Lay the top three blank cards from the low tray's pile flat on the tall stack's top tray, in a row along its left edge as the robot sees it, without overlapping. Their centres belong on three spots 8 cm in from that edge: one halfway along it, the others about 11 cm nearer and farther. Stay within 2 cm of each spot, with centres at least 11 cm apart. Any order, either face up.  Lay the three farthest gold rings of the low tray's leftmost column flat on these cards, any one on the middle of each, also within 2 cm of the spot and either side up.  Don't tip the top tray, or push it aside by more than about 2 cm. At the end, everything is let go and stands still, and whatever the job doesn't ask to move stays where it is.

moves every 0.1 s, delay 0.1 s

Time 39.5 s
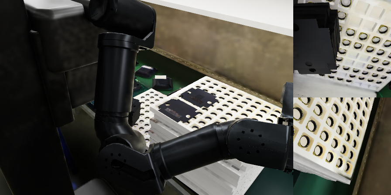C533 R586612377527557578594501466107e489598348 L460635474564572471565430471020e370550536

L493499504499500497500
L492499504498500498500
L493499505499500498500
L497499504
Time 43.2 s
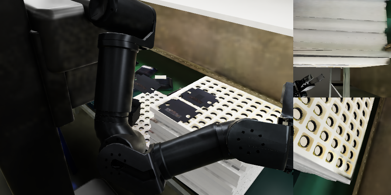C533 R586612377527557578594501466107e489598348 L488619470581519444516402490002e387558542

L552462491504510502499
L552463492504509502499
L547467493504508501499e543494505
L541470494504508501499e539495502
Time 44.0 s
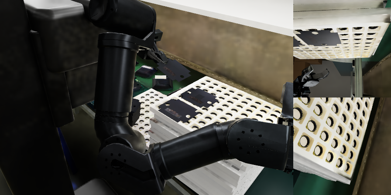C533 R586612377527557578594501466107e489598348 L518598465566529431520404479002e415554548

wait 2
L515502500
L530505500501500501499
L528503500
L529503501
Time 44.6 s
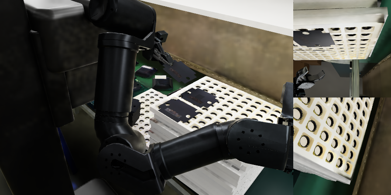C533 R586612377527557578594501466107e489598348 L525600465566530431521405479002e422555547

L533505501501500501499
L537504500
L526502501e520507492
L526503501501500500499e520508491
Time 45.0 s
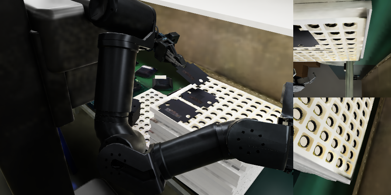C533 R586612377527557578594501466107e489598348 L537602465566531432522405478002e433556544

L532506501
L536505500501500501499
L526503501
L526504500
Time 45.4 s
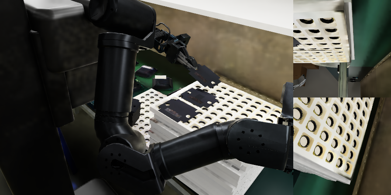C533 R586612377527557578594501466107e489598348 L549605465565533432523406477002e443558539

L531508499501500500499
L526506498
L518509495e515510486
L514514492e513514485
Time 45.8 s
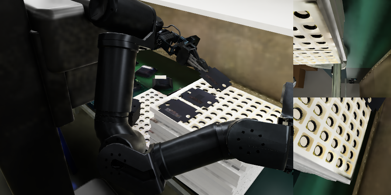C533 R586612377527557578594501466107e489598348 L560607465565534432523406475002e451559534

L508512493499500501514
L502506497499500501508
L500509502505500505516
L499514501510500509511
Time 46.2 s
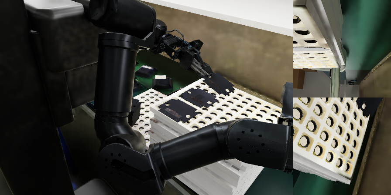C533 R586612377527557578594501466107e489598348 L562612463565536433525407474011e455562530

L500510500508500507508
L497502502504501504500
L495500505502501502500
L495498507502500501500e492504504
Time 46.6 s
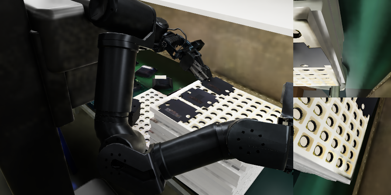C533 R586612377527557578594501466107e489598348 L561616464561548436533412466020e456560530

L496500505e493506503
L496498503500500501500
L495499504
L495498507501500501500
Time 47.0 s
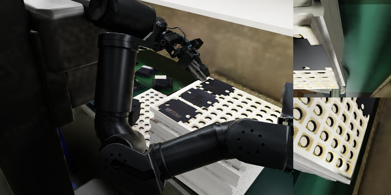C533 R586612377527557578594501466107e489598348 L560616465560550437534413464020e454561531

L495498506
L497498503
L499499502
hold
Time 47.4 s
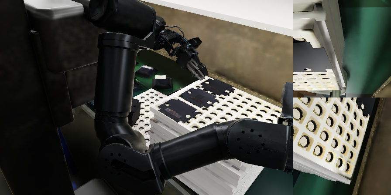C533 R586612377527557578594501466107e489598348 L558616467560551438535414463020e452560533

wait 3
L489499511503500503500
L478499521504500504500
L482498518503500502500
L481503516505500501500
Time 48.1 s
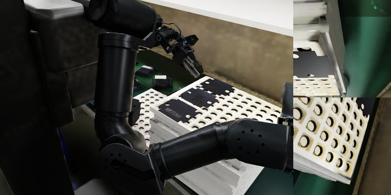C533 R586612377527557578594501466107e489598348 L553615472558555440538416460020e448558536

L476506518507501500500e476501512
L473508524508501500500e472501513
L474512522509501498500
L476516520511502495500
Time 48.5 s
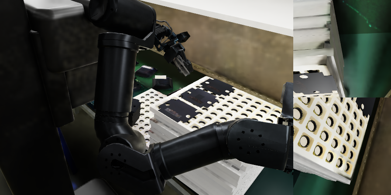C533 R586612377527557578594501466107e489598348 L544618481557561446537421451020e439558541

L478516517510503496500
L478517517510503496495
L478517519511503494495
L480516516509502496500
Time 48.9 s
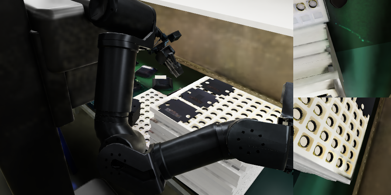C533 R586612377527557578594501466107e489598348 L536625489560565454529428437018e430557544

L479517515509502496500e477507503
L478517517512502495500e474508502
L480515515509501496500
L481515514509502496495
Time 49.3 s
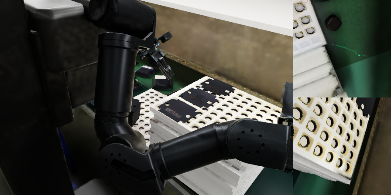C533 R586612377527557578594501466107e489598348 L527631497564568463522438425016e421559546

L478518517511503495495
L480516514509502496500
L479516514509502496500
L478517516511503495500
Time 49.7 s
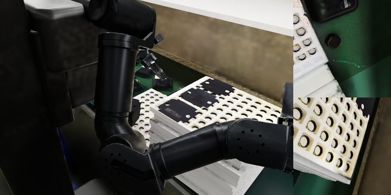C533 R586612377527557578594501466107e489598348 L520637504568568471515449415011e413559546

L479517514509502496500
L479517514509502496500
L477518517511502495500
L479517514509502497500e480507496
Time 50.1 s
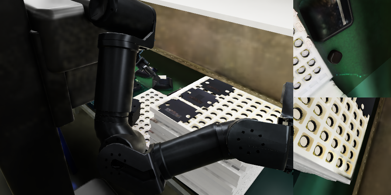C533 R586612377527557578594501466107e489598348 L513643512572566480509463407011e405560546

L479517513509502497500e480508495
L479517517511502494500
L479518515509502496500
L478519514508502497495
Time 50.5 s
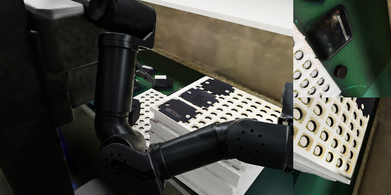C533 R586612377527557578594501466107e489598348 L506648518576564487504476403011e398562544

L481516515509502496495
L479517514508501498500
L485513509505501498500
L488510508504501498496
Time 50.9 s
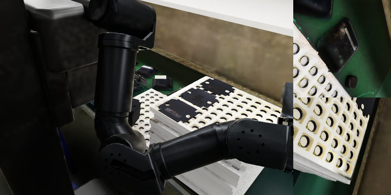C533 R586612377527557578594501466107e489598348 L498655525579561493500490401003e394563543

L489509506504501499500
L491508505503501499500
L493506504503500499500
L493505504503500499500
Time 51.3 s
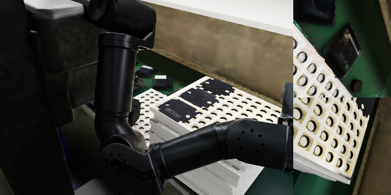C533 R586612377527557578594501466107e489598348 L495658528581559496498496400000e392564542

L494505503
L494506504502501499500
L494505503
L495504501501501500500
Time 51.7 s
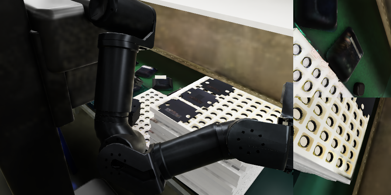C533 R586612377527557578594501466107e489598348 L493659529582557498498499400000e392564541

L498502499
hold
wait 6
L514505499
L528511499
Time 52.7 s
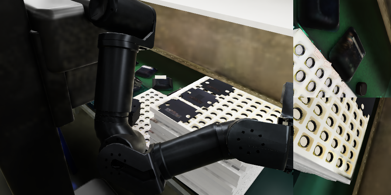C533 R586612377527557578594501466107e489598348 L493661530582558498497500400000e392565541

L523507499
L522507499
L528512500
L526508497
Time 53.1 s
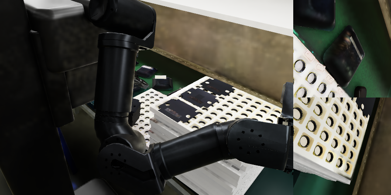C533 R586612377527557578594501466107e489598348 L500664530582558498497500400000e399569541

L514507499
L508509500
L506510499
L504510499
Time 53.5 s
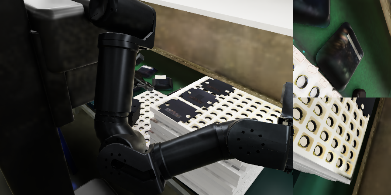C533 R586612377527557578594501466107e489598348 L508668529582558498497500400000e406574539

L501508500
L501505499
L502502499500500500514
L501500499500500500513
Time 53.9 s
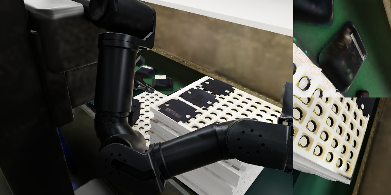C533 R586612377527557578594501466107e489598348 L509671529582558498497500400001e408576538

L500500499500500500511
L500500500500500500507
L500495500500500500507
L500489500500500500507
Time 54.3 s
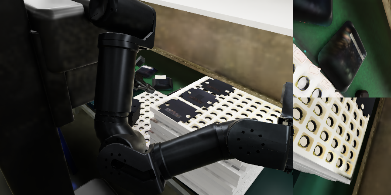C533 R586612377527557578594501466107e489598348 L509671529582557498497500400006e407575538

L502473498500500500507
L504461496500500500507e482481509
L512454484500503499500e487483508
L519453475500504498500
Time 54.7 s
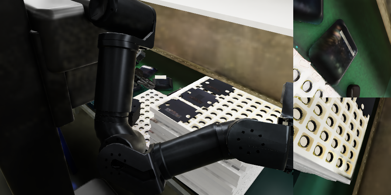C533 R586612377527557578594501466107e489598348 L509661527581559497496500400012e404570541

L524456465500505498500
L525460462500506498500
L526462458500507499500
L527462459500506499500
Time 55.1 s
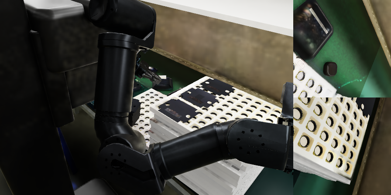C533 R586612377527557578594501466107e489598348 L516647515581558492490500400012e405566543

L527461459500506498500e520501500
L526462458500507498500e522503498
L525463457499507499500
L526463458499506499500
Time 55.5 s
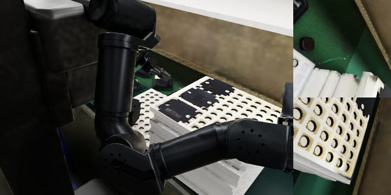C533 R586612377527557578594501466107e489598348 L525634498580558485482500402012e413566543

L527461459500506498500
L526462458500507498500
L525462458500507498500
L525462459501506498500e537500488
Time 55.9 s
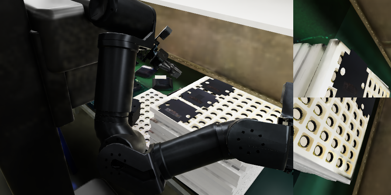C533 R586612377527557578594501466107e489598348 L536619479578558477472499404012e429565542

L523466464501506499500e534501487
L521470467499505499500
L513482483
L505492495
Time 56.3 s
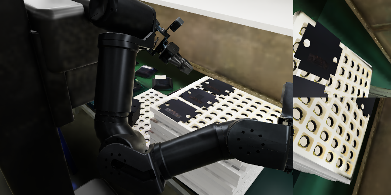C533 R586612377527557578594501466107e489598348 L544607465576558471465499406012e441564537

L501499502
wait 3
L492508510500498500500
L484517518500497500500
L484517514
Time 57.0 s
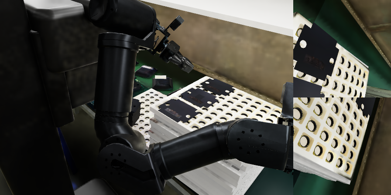C533 R586612377527557578594501466107e489598348 L543607467577557473466500406012e440564538

L483516512500498501500
L481518516500497500500
L478524520499496501500
L477524519499497501500
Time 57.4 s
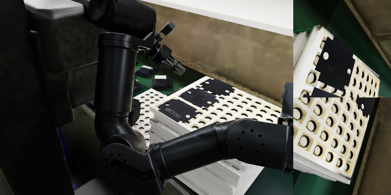C533 R586612377527557578594501466107e489598348 L536614474579557476471501404012e430566540

L477523519500497501500e467510502
L477523519499496501500e468510500
L477522519499496500500
L477523520499497500500
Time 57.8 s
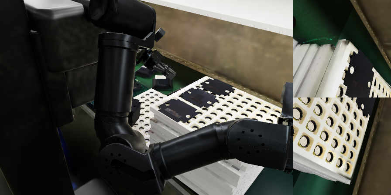C533 R586612377527557578594501466107e489598348 L529622482579557480475501403012e420569541

L476524519499497501500
L477524520500496501496
L477524520500496501500
L477524519499496501500
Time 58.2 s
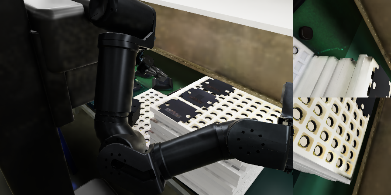C533 R586612377527557578594501466107e489598348 L521630491581557484480501402011e408570542

L476524520499496501500
L476524520499497501500
L477524520500497502500
L477524521500496501500e478503494
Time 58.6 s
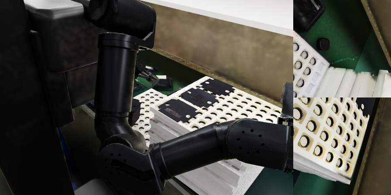C533 R586612377527557578594501466107e489598348 L511640500581557488485500401007e398569541

L477523520500496501500e478504493
L476524520499496501500
L478522520499496500500
L478522520500496501500
